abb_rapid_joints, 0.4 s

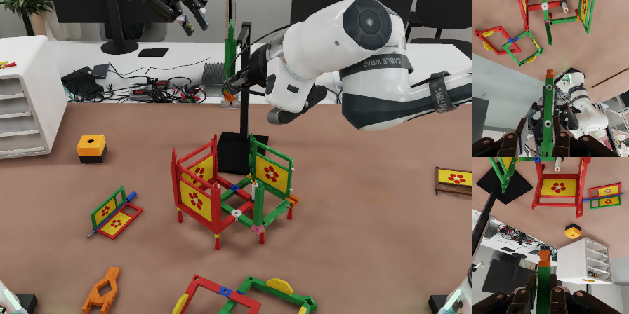R joints 38 -27 27 -140 -48 160 -119, 250 -1 455, 66 50 -56, -67 73 -14, 16. L joints 11 -5 -46 -95 -48 84 -74, 301 71 554, -49 -51 -71, 66 -74 8, 29. Camera -502 0 817, 81 -1 -59, 0 -100 1
T_ROB_R: MoveAbsJ [37.8,-27.3,27.4,-140.1,-47.7,160.3,-119.0], vmax, fine, tool0;
T_ROB_R: g_MoveTo 16.4;
T_ROB_L: MoveAbsJ [10.8,-4.5,-45.5,-94.6,-47.6,84.0,-74.4], vmax, fine, tool0;
T_ROB_L: g_MoveTo 29.3;

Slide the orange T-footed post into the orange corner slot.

T_ROB_R: MoveAbsJ [45.9,-33.2,19.6,-141.5,-44.5,157.2,-137.1], vmax, fine, tool0;
T_ROB_R: g_MoveTo 0.1;
T_ROB_L: MoveAbsJ [12.6,-9.3,-42.6,-101.3,-44.7,84.3,-70.7], vmax, fine, tool0;
T_ROB_L: g_MoveTo 29.7;
